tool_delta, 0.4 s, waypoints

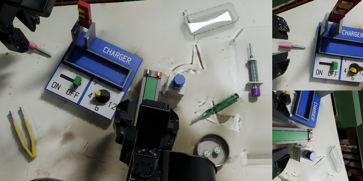R 89 787 219, 13 64 75, 98 0 -17, 54. L -173 779 374, 22 98 -1, -29 6 -96, 28. Camera 857, 8 95 31, 100 -8 0

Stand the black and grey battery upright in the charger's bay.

R500501501500500500500 L485497508495497508499
